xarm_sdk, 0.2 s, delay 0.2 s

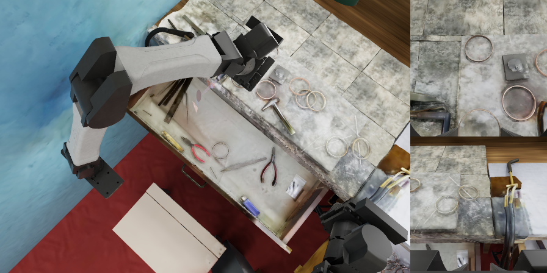R 359 -266 70, 82 1 -57, 1 -100 -1, 31. L 477 160 58, 55 4 -83, 3 -100 -3, 57. Camera 149 -7 755, 18 17 -97, 68 -74 -1
right.set_servo_cartesian([359.5, -265.8, 69.8, -179.0, -55.0, -0.3])
right.set_gripper_position(355)
left.set_servo_cartesian([477.4, 160.0, 57.7, -177.7, -33.7, 0.3])
left.set_gripper_position(658)

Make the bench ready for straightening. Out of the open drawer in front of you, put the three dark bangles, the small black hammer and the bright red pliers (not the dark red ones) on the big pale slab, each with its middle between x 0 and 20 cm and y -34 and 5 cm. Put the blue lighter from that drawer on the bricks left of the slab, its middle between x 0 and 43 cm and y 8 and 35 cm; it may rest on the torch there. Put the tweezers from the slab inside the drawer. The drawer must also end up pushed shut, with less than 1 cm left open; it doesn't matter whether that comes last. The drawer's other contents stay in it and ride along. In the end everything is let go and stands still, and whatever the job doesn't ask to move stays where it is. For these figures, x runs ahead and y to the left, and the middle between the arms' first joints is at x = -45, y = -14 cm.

right.set_servo_cartesian([359.4, -265.8, 69.8, -179.0, -55.1, -0.4])
right.set_gripper_position(352)
left.set_servo_cartesian([554.1, 162.0, 41.2, -180.4, -36.0, 0.8])
left.set_gripper_position(541)
